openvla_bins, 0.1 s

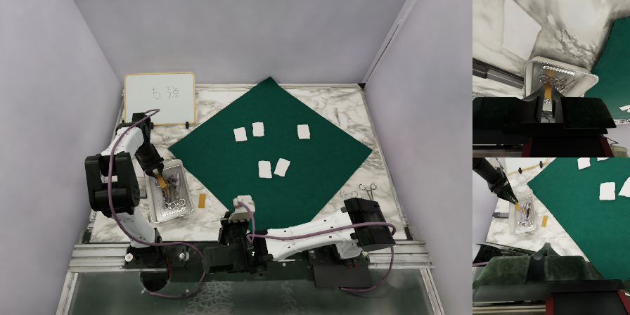R -39 191 815, -31 -51 80, 93 0 36, 0. L -298 61 1001, -5 46 89, 84 -46 29, 16. Camera 950, 0 -49 -87

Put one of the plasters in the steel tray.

128 128 128 128 128 128 0 128 129 129 128 128 127 3
